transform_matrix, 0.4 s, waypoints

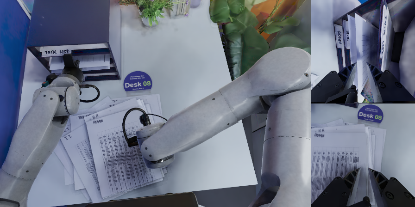R 275 -4 85, 34 7 -94, 20 -98 0, 19. L 531 210 162, 79 -3 -61, 61 -2 79, 24. Camera 95 -14 853, 35 -4 -93, -10 -99 0
right matrix: 0.920 0.199 0.337 0.275 0.188 -0.980 0.066 -0.004 0.343 0.003 -0.939 0.085; gripper: 0.019
left matrix: 0.031 0.612 0.790 0.531 1.000 -0.019 -0.025 0.210 -0.001 0.791 -0.612 0.162; gripper: 0.024

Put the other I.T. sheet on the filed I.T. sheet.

right matrix: 0.920 0.197 0.339 0.275 0.186 -0.980 0.065 -0.004 0.345 0.004 -0.939 0.083; gripper: 0.020
left matrix: 0.031 0.614 0.789 0.531 1.000 -0.018 -0.025 0.209 -0.001 0.789 -0.614 0.162; gripper: 0.026
